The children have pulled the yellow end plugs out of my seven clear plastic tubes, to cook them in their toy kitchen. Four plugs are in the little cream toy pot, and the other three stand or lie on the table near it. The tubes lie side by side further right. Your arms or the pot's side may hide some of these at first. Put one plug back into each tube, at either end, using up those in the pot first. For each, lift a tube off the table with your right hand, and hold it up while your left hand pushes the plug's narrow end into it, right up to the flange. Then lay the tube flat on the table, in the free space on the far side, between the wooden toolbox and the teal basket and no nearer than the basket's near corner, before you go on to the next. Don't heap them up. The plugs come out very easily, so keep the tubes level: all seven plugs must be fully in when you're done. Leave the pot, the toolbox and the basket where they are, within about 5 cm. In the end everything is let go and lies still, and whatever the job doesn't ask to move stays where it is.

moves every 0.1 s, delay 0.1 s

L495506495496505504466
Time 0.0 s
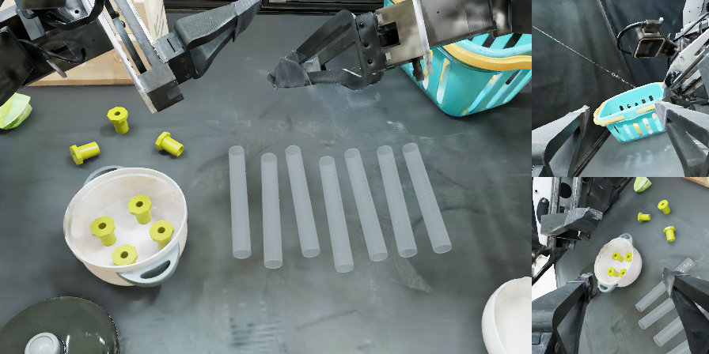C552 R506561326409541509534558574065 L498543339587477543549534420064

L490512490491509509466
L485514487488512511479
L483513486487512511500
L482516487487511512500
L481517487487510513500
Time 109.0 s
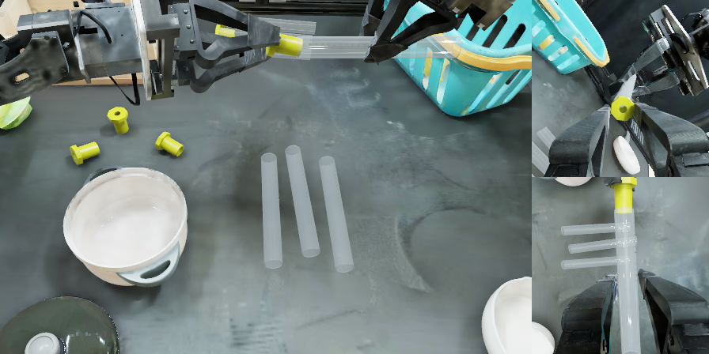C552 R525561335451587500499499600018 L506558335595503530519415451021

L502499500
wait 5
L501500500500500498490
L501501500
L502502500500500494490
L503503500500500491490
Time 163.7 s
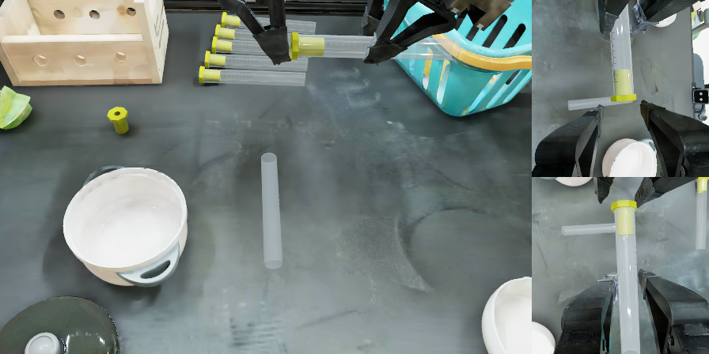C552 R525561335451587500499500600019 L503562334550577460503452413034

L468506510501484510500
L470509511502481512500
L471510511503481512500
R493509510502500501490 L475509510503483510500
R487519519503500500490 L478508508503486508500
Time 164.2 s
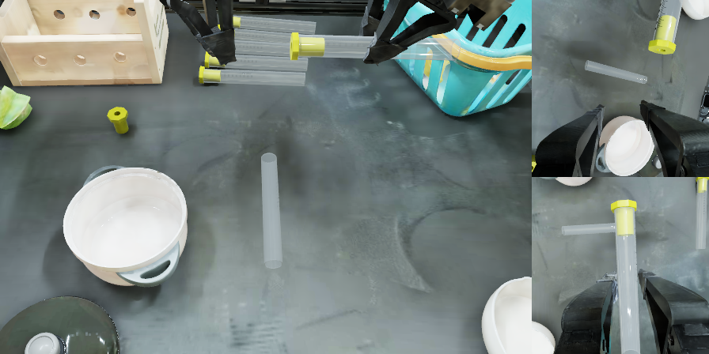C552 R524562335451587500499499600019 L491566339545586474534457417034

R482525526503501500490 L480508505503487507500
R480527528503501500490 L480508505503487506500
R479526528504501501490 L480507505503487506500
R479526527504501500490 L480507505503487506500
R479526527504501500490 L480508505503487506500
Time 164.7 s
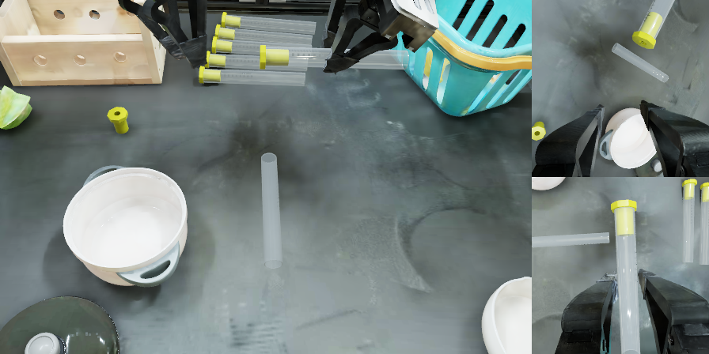C552 R516574347451587505500495600019 L483570342540591486555464425034

R479525528504501501490 L479509505504487506500
R480524528504501501490 L479509505504487505500
R480525528504502501490 L479510506504486505500
R480525528504501500490 L478510506504485504500
R481523526504501500490 L479510506504487504500
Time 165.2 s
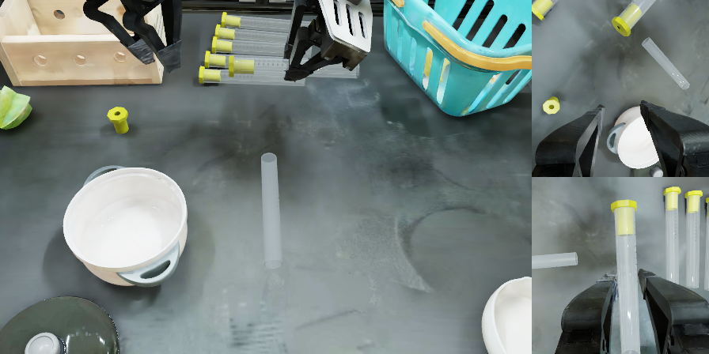C552 R507586358452587510502490599019 L475573345534594498573472438034

R481523526504501500490 L477511506505486504500
R481524526504501501490 L474513507506484504500
R485518521 L479511506505487503500
R487520517502500500490 L476513507505487504500
R488520513501500499490 L474516509505485504500
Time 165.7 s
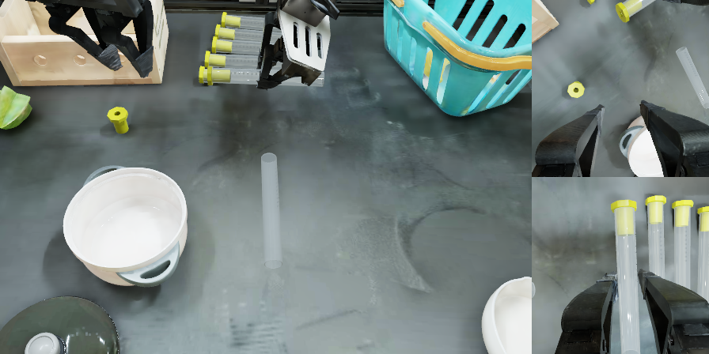C552 R501596367453587514503486599019 L466578348529595511586479454034

R491515509 L478513507505488503500
R494508506 L484515506504492503500
R496504505 L488517504502494504500
R497503503501499500490 L489517504501495505500
R497502502 L490518503501495505500
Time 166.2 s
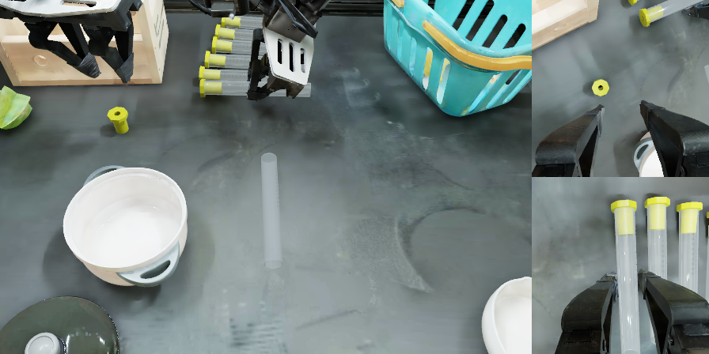C552 R498603369454588513503486599019 L461583351523595519593484466034

R497500502 L491516503501496505500
R497500502 L492515503500497505500
R497499502500500500490 L492514501500498504500
R498499501 L493511501500498503500
R497500501 L494509500500498503500
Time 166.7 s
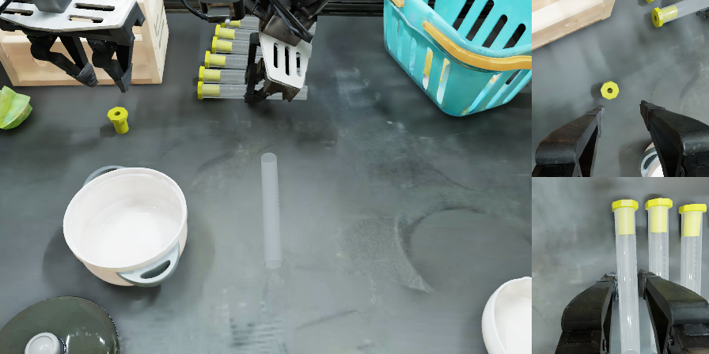C552 R497604369455588513502486599019 L459586352519596520595487470034

R496502500 L495508501
R497502500 L495507501
L495506500
L495505500
R501500498 L495505500
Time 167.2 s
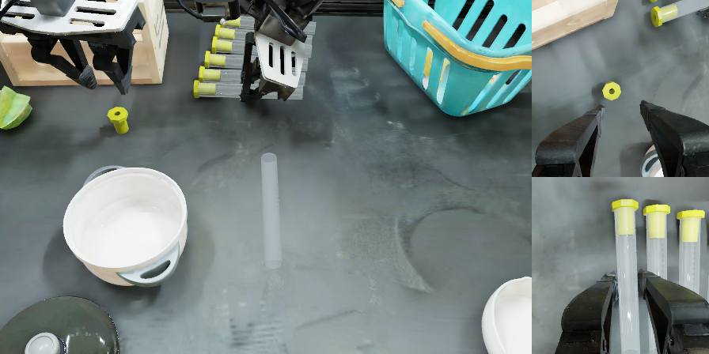C552 R496604370454588513502486599018 L459587352518596520595488471034

R501500498 L496504500
R501500498 L497503500
R501500498 L499501500
R501500498
hold
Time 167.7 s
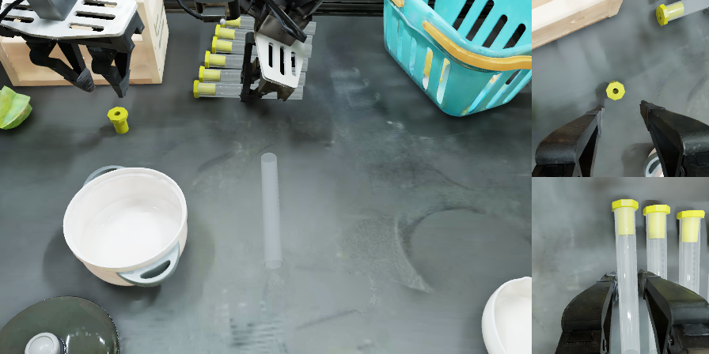C552 R496604370454588514502486599018 L458588352517596520595490471034

hold
R501501499500499500514 L500505501500500501500
R501501499500499500506 L499510501499500503500
L500513502499500504500
L500513503498499504500
R500497499 L502510504499499503500
R499494500501499501500 L503508505499499502500
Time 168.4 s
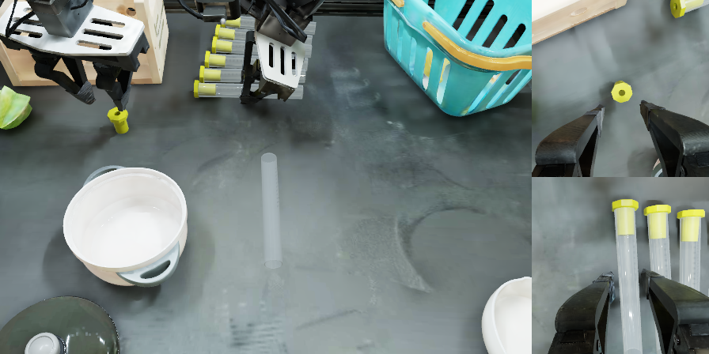C552 R496604370454588513503486599024 L456594352510598518596496472034

R498490500 L505506506499499501500
R496484500502499503500 L506506506499499501500
R496471495501501505506 L506503506
R496458491500504506506 L506501505500499500500
R496457490500504506500 L506499505
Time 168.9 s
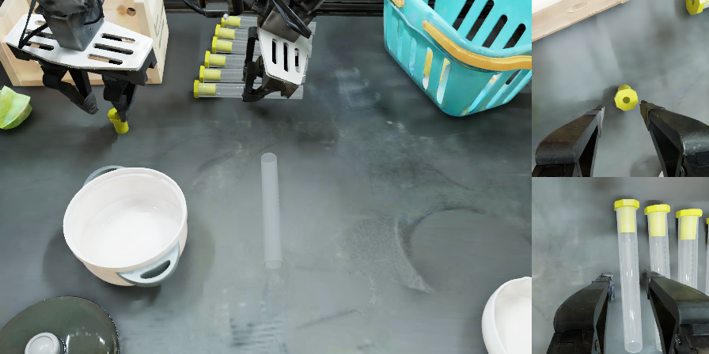C552 R497599368453587514504487599029 L456598352506598516596499473034

R498469486496509503500 L505500505
R500479482493514501500 L505500505500499499500
R501486480491517499500 L505500505
R501488479492516498500 L506499505500499499500
R501490480492517498500 L506499505
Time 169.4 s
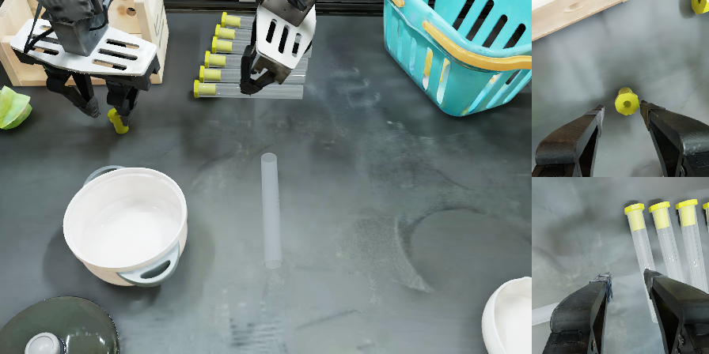C552 R498593360457589514526498597029 L456600353504599516596500473034

R499488481493518498500 L506498505
R498487481495518499500 L505497505
R498486482496519499500 L506497505
R497486482497519499500 L506496504
R497486482498519499500 L506496504
